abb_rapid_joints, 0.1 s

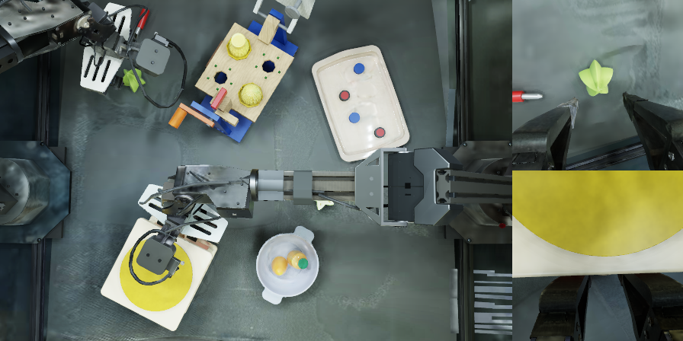R joints -2 48 -40 24 70 -70, -71 132 54, -38 19 -90, 45 89 0, 22. L joints 48 3 27 -4 62 64, 234 248 74, -7 -2 -100, -96 27 6, 45. Camera -7 -7 856, 6 0 -100, 0 -100 0
T_ROB_R: MoveAbsJ [-1.6,47.9,-39.6,24.0,70.5,-69.6], vmax, fine, tool0;
T_ROB_R: g_MoveTo 22.3;
T_ROB_L: MoveAbsJ [47.9,3.0,27.1,-3.8,61.5,64.4], vmax, fine, tool0;
T_ROB_L: g_MoveTo 45.1;

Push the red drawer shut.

T_ROB_R: g_MoveTo 18.8;
T_ROB_L: MoveAbsJ [46.7,1.0,30.4,0.3,58.1,61.9], vmax, fine, tool0;
T_ROB_L: g_MoveTo 46.1;
